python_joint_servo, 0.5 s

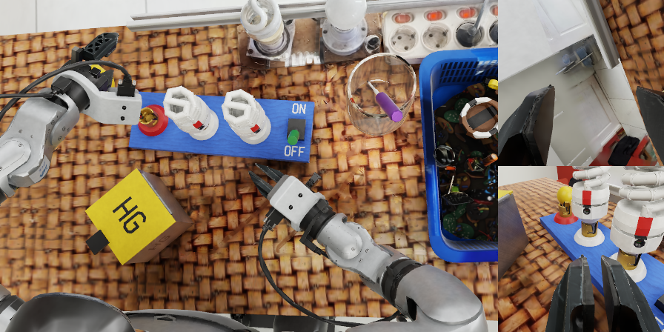R joints -39 -74 86 -16 53 -40 -5, 249 -72 96, 60 78 -18, 79 -61 -1, 9. L joints -114 71 -111 -10 -10 23 -23, 410 143 169, 74 -17 -65, -55 40 -73, 61. Camera 145 -202 853, 15 19 -97, 4 -98 -18
right.servo_j([-0.689, -1.284, 1.509, -0.274, 0.924, -0.699, -0.091])
right.gripper.move(0.009)
left.servo_j([-1.987, 1.243, -1.933, -0.167, -0.171, 0.408, -0.394])
left.gripper.move(0.061)

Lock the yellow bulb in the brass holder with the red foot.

right.gripper.move(0.008)
left.servo_j([-1.821, 1.268, -1.860, -0.119, -0.354, 0.460, -0.189])
left.gripper.move(0.062)
